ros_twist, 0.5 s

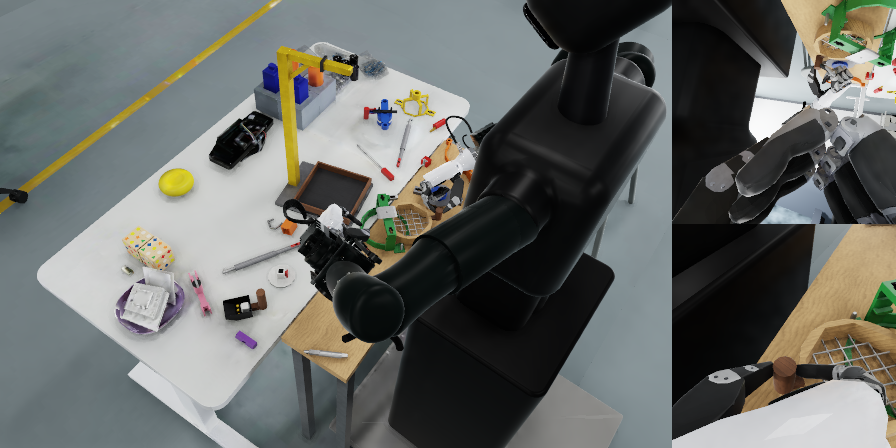R 233 -91 54, -46 73 -50, 84 53 0, 17, tips -15 125 191, -16 170 200, -26 128 150, -48 134 143, -69 139 137. L 266 186 233, -35 -85 -39, 93 -30 -19, 21, tips 57 134 191, 60 178 201, 60 135 146, 80 139 136, 101 145 128. Camera -145 775 1143, 40 -48 -78, -77 -64 0

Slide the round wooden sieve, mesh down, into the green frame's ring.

right_twist: {linear: {x: 0.006, y: 0.008, z: -0.004}, angular: {x: 0.00, y: 0.00, z: 0.00}}
right_gripper: {position: 0.000}
right_thumb: {thumb_x: 0.000, thumb_y: 0.000, thumb_z: 0.000}
right_index: {index_x: 0.000, index_y: 0.000, index_z: 0.000}
right_middle: {middle_x: 0.000, middle_y: 0.000, middle_z: 0.000}
right_ring: {ring_x: 0.000, ring_y: 0.000, ring_z: 0.000}
right_little: {little_x: 0.000, little_y: 0.000, little_z: 0.000}
left_twist: {linear: {x: 0.000, y: 0.000, z: 0.000}, angular: {x: 0.00, y: 0.00, z: 0.00}}
left_gripper: {position: 0.026}
left_thumb: {thumb_x: 0.000, thumb_y: 0.000, thumb_z: 0.000}
left_index: {index_x: 0.000, index_y: 0.000, index_z: 0.000}
left_middle: {middle_x: 0.000, middle_y: 0.000, middle_z: 0.000}
left_ring: {ring_x: 0.000, ring_y: 0.000, ring_z: 0.000}
left_little: {little_x: 0.000, little_y: 0.000, little_z: 0.000}
